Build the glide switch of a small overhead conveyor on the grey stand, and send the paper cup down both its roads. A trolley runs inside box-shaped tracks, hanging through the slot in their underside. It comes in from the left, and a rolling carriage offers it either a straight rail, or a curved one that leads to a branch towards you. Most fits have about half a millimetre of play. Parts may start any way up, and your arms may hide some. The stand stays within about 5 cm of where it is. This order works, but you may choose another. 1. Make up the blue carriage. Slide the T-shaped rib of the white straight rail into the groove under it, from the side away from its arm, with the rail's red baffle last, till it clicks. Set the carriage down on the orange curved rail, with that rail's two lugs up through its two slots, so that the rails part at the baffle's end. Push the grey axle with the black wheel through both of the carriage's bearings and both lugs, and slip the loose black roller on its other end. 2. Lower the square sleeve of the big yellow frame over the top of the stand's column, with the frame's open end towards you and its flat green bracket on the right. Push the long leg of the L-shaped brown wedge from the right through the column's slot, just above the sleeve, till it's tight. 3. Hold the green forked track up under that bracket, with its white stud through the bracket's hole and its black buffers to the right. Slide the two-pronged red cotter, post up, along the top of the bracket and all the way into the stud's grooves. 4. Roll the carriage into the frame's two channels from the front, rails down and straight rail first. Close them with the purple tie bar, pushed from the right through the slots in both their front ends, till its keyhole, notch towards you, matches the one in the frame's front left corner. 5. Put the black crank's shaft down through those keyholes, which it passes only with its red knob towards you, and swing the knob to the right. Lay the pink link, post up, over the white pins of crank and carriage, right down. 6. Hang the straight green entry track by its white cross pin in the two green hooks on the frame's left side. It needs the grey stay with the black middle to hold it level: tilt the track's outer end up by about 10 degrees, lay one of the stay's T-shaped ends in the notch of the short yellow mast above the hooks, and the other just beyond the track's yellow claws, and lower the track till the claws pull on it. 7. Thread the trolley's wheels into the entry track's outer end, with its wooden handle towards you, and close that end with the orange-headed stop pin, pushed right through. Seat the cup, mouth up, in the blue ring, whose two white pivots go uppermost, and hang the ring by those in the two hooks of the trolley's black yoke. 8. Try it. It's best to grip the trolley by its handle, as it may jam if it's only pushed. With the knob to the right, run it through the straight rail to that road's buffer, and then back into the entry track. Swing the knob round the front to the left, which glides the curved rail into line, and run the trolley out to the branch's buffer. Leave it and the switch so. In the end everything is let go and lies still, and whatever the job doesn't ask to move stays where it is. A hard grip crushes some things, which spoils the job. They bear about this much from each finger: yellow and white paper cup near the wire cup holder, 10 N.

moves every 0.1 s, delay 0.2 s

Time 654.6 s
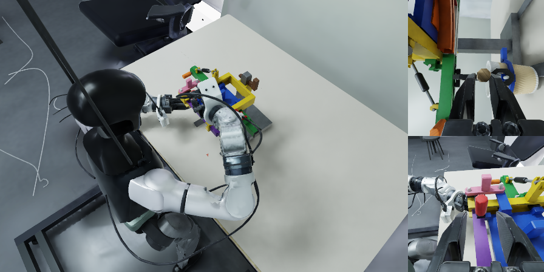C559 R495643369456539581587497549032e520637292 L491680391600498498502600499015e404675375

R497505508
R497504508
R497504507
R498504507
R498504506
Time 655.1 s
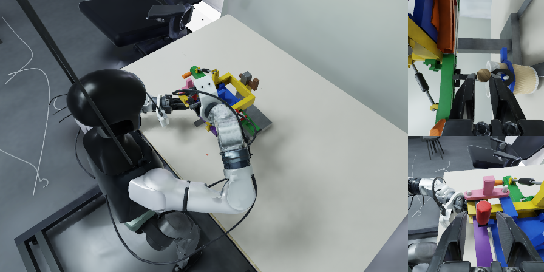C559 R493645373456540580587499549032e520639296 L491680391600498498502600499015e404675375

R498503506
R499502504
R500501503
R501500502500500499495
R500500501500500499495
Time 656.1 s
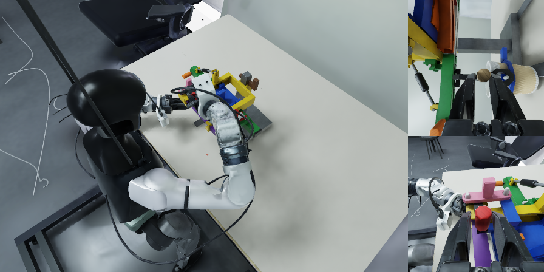C559 R493646375456540580587498549020e521639298 L491680391600498498502600499015e404675375

R500500500500500500493
R500500500500500500495
R500500500500500500495
R500499500500500500506
R500500500
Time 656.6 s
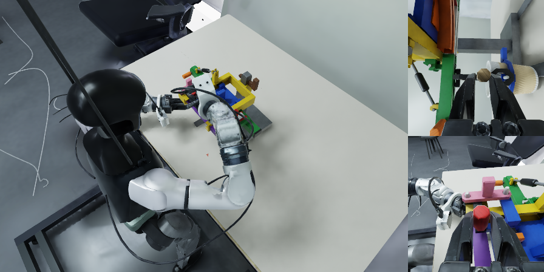C559 R493646375456540580587498548017e521639298 L491680391600498498502600499015e404675375

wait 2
R497501499
R495502497
R493502496
R491502495
R491502495
R492501496
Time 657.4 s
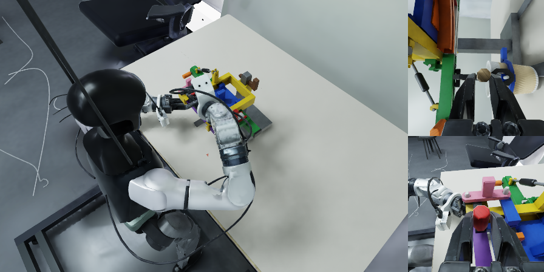C559 R492646374458540582588497547017e520639298 L491680391600498498502600499015e404675375

R492501496
R492502497
R490502497
R491501498
R492501498
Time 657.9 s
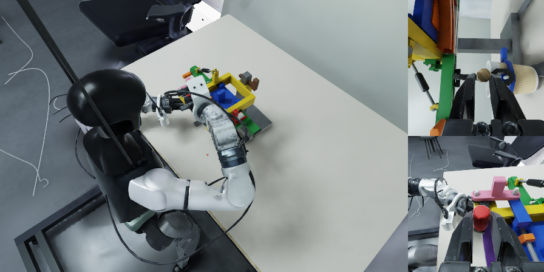C559 R489646373457540581588497548017e520639298 L491680391600498498502600499015e404675375

R492501499
R492502499
R491502500
R491502500e500506508
R492502500e500506508
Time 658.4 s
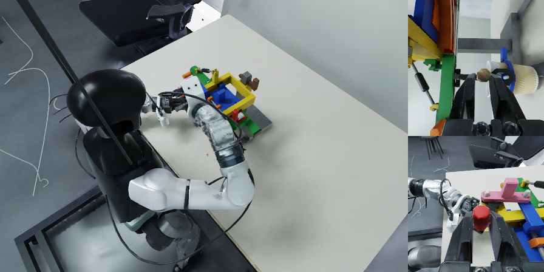C559 R485646373457540581588497548017e520640299 L491680391600498498502600499015e404675375

R494502500
R495501501
R493502502
R492502502
R493502502
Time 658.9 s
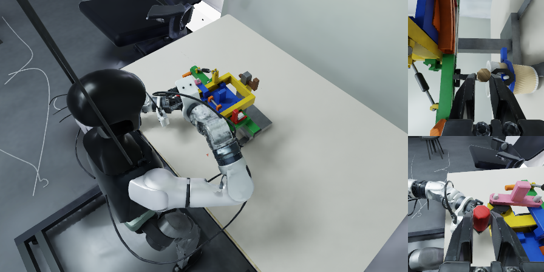C559 R482646373457540581588497548017e520641302 L491680391600498498502600499015e404675375

R493502502
R493502503
R492502504
R492501504e498505512
R494501504e498506510
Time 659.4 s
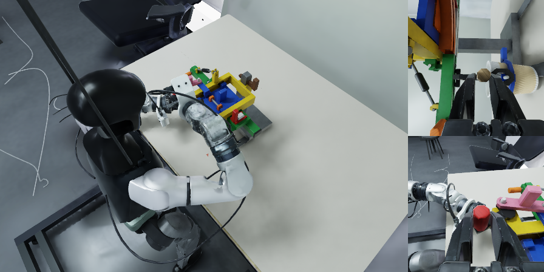C559 R479647375457540581588497548017e520641305 L491680391600498498502600499015e404675375

R495501504
R496501504
R495501506
R495501506
R496501505
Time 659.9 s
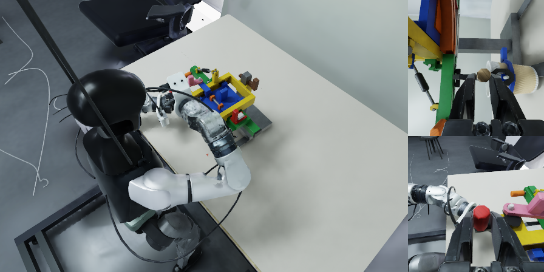C559 R477646377457540581588497548017e519642309 L491680391600498498502600499015e404675375

R497501506
R496502507499499501500
R496502508e496506511
R496502507e496506511
R498502505
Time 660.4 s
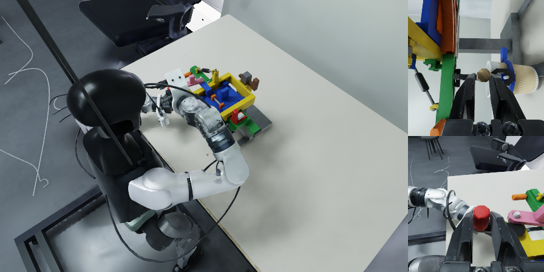C559 R475646380457540581588497548017e518642312 L491680391600498498502600499015e404675375

R498501505
R499501506
R498502508
R498501508
R499501507
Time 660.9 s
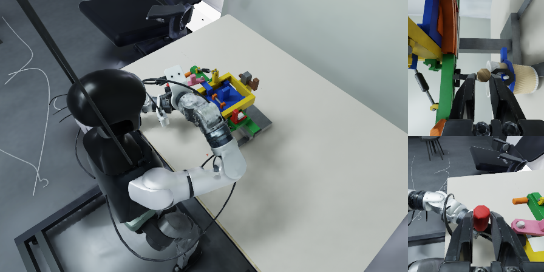C559 R474646383457540581588498548017e517643316 L491680391600498498502600499015e404675375

R500501506e497505507
R500501507e496506507
R501501507
R501501507
R501501506
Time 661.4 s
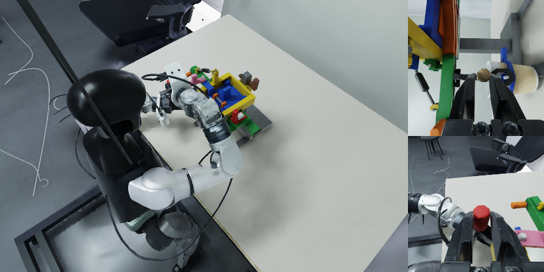C559 R475646387457540581588498548017e516644319 L491680391600498498502600499015e404675375

R502501506
R502501507
R504501508
R504501508
R503501506
